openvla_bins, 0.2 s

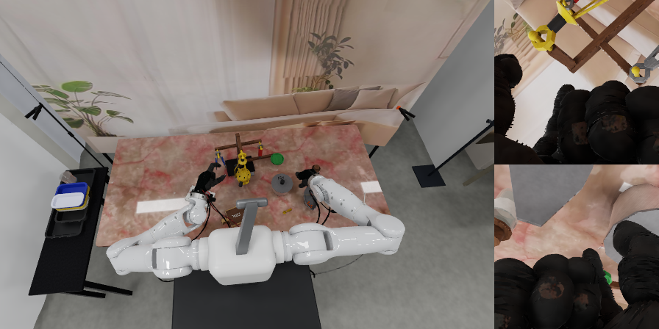R 287 95 1414, -40 50 77, -7 82 -57, 29, tips 10 -125 199, 7 -168 198, 8 -122 130, 21 -120 123, 32 -118 111. L -125 37 1278, 91 -39 16, -42 -78 47, 48, tips -18 113 192, -15 175 195, -1 122 125, 9 123 120, 18 125 101. Camera 1426, -2 -51 -86

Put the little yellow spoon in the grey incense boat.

115 148 125 128 116 115 61 130 126 127 129 130 127 128 128 128 128 128 128 128 128 128 128 128 128 128 128 128 134 128 128 128 128 128 128 128 128 128 128 128 128 128 128 128
